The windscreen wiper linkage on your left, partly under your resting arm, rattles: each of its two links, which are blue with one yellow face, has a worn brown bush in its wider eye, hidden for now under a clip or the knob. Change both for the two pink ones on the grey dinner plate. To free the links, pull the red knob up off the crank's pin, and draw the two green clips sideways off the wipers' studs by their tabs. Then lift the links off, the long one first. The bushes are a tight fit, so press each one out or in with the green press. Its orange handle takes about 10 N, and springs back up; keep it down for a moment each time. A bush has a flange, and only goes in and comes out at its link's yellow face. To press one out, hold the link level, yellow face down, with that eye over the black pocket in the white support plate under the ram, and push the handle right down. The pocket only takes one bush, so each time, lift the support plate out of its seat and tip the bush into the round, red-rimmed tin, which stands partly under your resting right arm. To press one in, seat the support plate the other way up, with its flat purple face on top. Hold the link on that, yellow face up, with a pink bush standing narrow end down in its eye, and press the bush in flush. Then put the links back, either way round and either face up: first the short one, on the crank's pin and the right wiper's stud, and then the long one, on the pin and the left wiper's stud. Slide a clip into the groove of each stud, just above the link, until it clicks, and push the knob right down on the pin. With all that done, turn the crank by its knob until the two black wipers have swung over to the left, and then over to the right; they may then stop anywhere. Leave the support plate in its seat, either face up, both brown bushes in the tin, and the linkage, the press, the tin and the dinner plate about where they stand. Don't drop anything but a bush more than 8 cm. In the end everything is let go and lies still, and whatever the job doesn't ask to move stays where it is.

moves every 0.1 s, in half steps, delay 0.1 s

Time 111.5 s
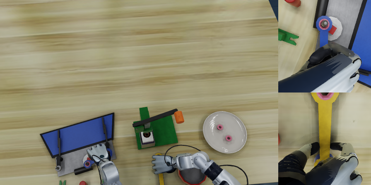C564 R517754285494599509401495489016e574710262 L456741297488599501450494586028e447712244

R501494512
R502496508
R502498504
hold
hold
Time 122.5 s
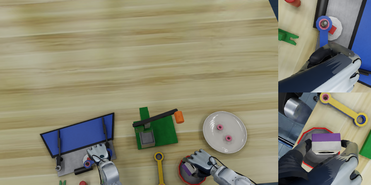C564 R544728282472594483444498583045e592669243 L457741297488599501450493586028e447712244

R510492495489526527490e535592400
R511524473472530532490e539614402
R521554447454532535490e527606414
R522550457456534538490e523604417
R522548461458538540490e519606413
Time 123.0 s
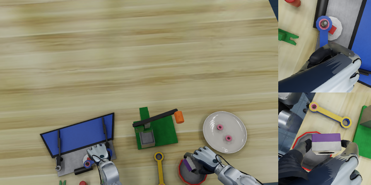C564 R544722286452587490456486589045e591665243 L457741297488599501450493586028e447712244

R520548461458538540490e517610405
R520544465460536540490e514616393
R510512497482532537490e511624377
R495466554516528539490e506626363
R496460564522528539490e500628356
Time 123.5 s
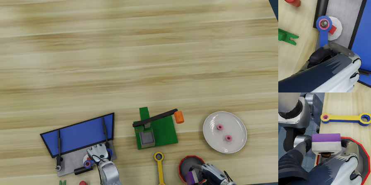C564 R548733275428566481483510598045e592672243 L457741297488599501450493586028e447712244

R501462560524530541490e492632352
R517464557528532539490e478624359
R543474550528536529490
R535494522515526521490
R512504499506522532490
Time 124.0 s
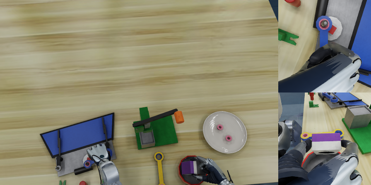C564 R548729283409541507507497600045e590692223 L457741297488599501450493586028e447712244

R508508494504522538490
R506508494504524540490
R508508494504524540490
R506508492502524540490
R506508492502524540490
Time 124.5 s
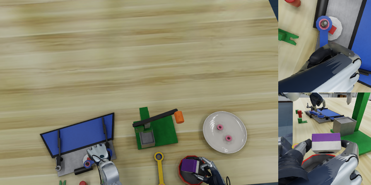C564 R550730284405515526526496597045e584702219 L457741297488599501450493586028e447712244

R502506492502516528490
R500504492501506514490
R497502490
R497502490
R496502492
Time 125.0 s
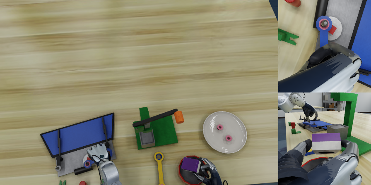C564 R551731284406501535535499594045e580706218 L457741297488599501450493586028e447712244

R496502492
R498502494
R498500496
hold
hold
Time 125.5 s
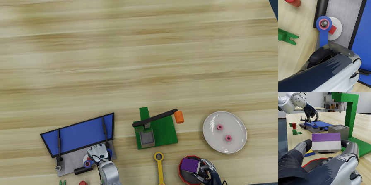C564 R550731283406500534534499594045e580706218 L457741297488599501450493586028e447712244

hold
R484498505507494488490
R469496512517488475490
R459494514524482465490
R459492516528482462490
R459492516528482464490
R461490516528482464490
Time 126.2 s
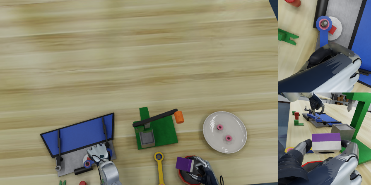C564 R543730285404514526523482596045e580708220 L457741297488599501450493586028e447712244

R461490516530484464490
R463490514530484464490
R465490514532484464490
R465488514532484466490
R467488514532484466490
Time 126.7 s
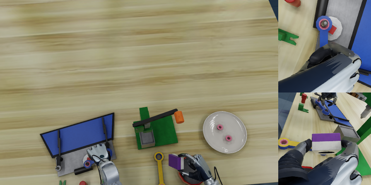C564 R535728287408534517502459591045e580710224 L457741297488599501450493586028e447712244

R467488514532486466490
R469488512532486466490
R469486512532486466490
R469486512532484466490
R469488512534484466490
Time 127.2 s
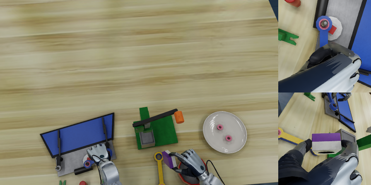C564 R527726289416552515479442579045e580712228 L457741297488599501450493586028e447712244

R470490510534484466490
R470492508532484466490
R470490508532486468490
R472490508534486468490
R474490507534486468490
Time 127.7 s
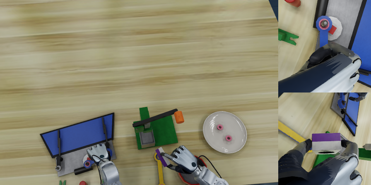C564 R521725290429567519454434560045e580713234 L457741297488599501450493586028e447712244

R474488507534486468490
R476490505534486468490
R476490505534486468490
R478490507534486468490
R478490509536486468490
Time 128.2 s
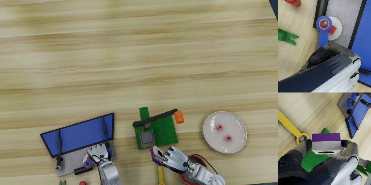C564 R515724290445578529430437535045e579713240 L457741297488599501450493586028e447712244

R480492509536486468490
R482492507536486468490
R482494507534486470490e490504529
R484494509534486470490e490504531
R485496513536486470490
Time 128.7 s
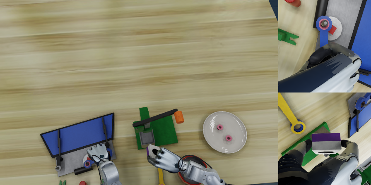C564 R511724291458581542415449515045e578713246 L457741297488599501450493586028e447712244

R485496515536488468490
R485502517536488470490
R485504521534488470490
R485510527534488468490
R486514533534488468490
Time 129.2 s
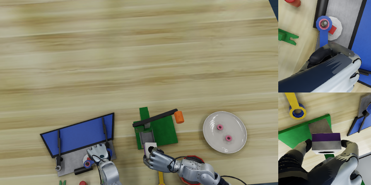C564 R508726294473576559404472493045e576713254 L457741297488599501450493586029e447712244

R490520539532490468490
R492520542532490466490
R493514548525494475490
R493506550519496483490
R495500546512498491490e496474538
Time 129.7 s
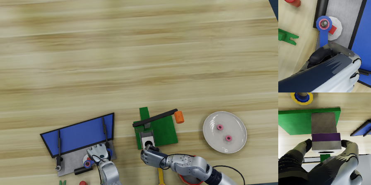C564 R506731301485569570402496482045e573711262 L457741297488599501450493586029e447712244

R494494540508500498490e500472536
R494492534
R490490529502502506490
R492486531504502504490
R490482531506500506490e497478524
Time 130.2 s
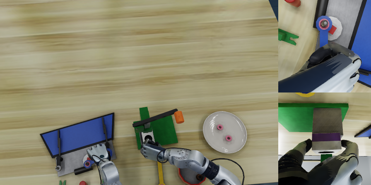C564 R506733306487569571402500482045e572708267 L457741297488599501450493586029e447712244

R492482531506500506490e499474526
R494484528504502506490
R493484522504502506490
R495482520506502504490
R493480516506500506490
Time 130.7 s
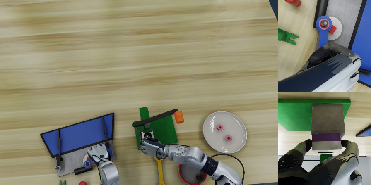C564 R506733309487569571402500482045e572706270 L457741297488599501450493586029e447712244

R493480514506502504490
R493478514506502504490
R495478514506502504490
R495484510504500504490
R496488508
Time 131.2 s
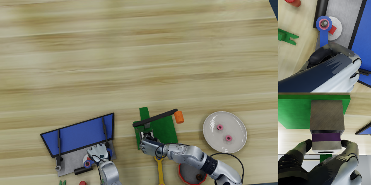C564 R505732310487568572402500482045e571705271 L457741297488599501450493586029e447712244

R498492506
R500494504
hold
hold
hold
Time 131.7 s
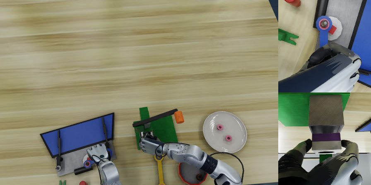C564 R505731311486567573402499482045e571705271 L457741297488599501450493586029e447712244

hold
R502506502 L500508500
R502510502 L498514500502498498500
R502514502 L500522498
R502516498 L500524496
R500516496e506490504 L502518498
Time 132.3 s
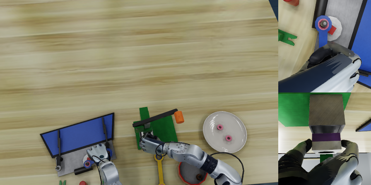C564 R505731312486567573402498482045e571705271 L456743297489599502450492586029e447712243

R500514496e506486506 L502518498
R502516494 L502520498
R500516494 L502518496
R502514496 L502514496
R504518498 L502508496
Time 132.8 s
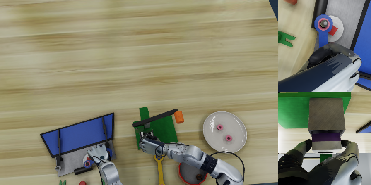C564 R505733312486567573402498482045e572703272 L456745298489599502450492586029e448713242

R502514496e504492504 L502506496
R502510496e504490504 L502504496
R502508496 L502504498
R502508496 L502504498
R504506498
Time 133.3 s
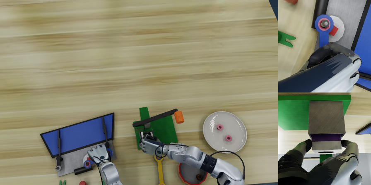C564 R505734311485567573402498481045e572703272 L456746297489599502450493586029e448713242

R504506500
R504506500
R504506500
R504504500
R504504500
R502504500500500498520 L500500500500500500470
